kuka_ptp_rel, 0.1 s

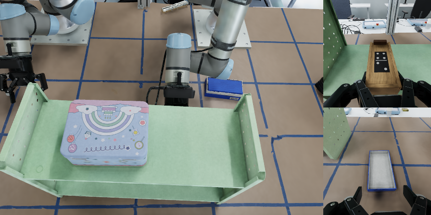R joints 51 -68 159 -218 -63 -32, 452 -404 54, 71 2 -71, 4 -100 0, 88. L joints -107 -125 -125 36 102 -9, 608 115 105, 84 -2 -54, -3 -100 0, 63. Camera 889 38 807, -49 5 -87, 1 100 5

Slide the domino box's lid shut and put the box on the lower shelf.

R: GRIP(87.6)
L: PTP_REL {A1 0.00, A2 -0.02, A3 -0.02, A4 0.07, A5 0.00, A6 -0.01}
L: GRIP(28.5)
